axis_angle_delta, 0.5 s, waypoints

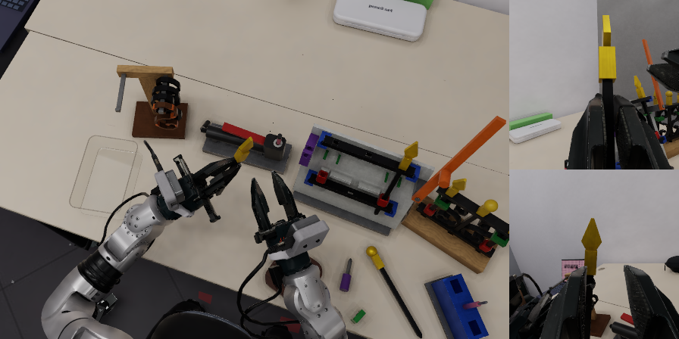R 300 25 259, 74 60 31, 67 -69 -27, 29. L 320 85 230, 63 -64 43, -70 -71 -3, 8. Camera 75 -34 922, 34 12 -93, 32 -95 0

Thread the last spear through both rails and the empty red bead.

right position: -0.7 0.9 -0.3; rotation: 0.23 0.87 0.44 3.0; gripper: 2.9
left position: -0.3 -0.4 0.4; rotation: -0.42 -0.76 -0.49 0.9; gripper: 0.0
